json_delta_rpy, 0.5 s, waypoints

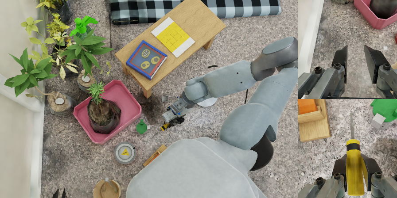R 212 -189 82, -2 49 -87, 100 -6 -5, 20. L 271 314 250, 58 -41 -71, -58 -82 0, 23. Camera 96 18 1436, 19 -16 -97, -65 -76 0

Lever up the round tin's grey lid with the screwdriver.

{"right": {"position": {"x": -1.2, "y": 85.7, "z": 43.3}, "rotation": {"roll": -18.5, "pitch": -1.5, "yaw": -10.0}, "grip": 0.06}, "left": {"position": {"x": 0.1, "y": 0.1, "z": 0.1}}}
